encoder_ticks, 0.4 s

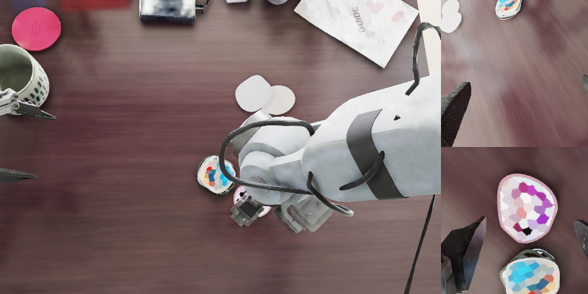R joints -112 -69 56 131 -38 27 -24, 269 -147 45, 0 0 -100, -72 70 0, 68. L joints 5 -5 35 -115 -33 -13 65, 332 174 172, 1 -71 -71, -87 34 -35, 83. Camera 156 -20 872, 24 -8 -97, -2 -100 8
779,1260,2685,3534,1614,2354,1773,68,2104,1994,2446,744,1672,1904,2787,83

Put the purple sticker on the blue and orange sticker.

737,1251,2678,3520,1597,2327,1765,70,2104,1994,2446,744,1672,1904,2787,84
